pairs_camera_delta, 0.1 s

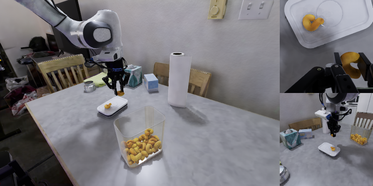R -104 -7 684, 7 89 45, 85 -29 44, 30. Camera 440, -5 -88 -48

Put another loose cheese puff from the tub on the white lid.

position x=-7 y=+6 z=+57 rotation rx=+1.7 ry=-0.5 rz=+1.1 grip=-1
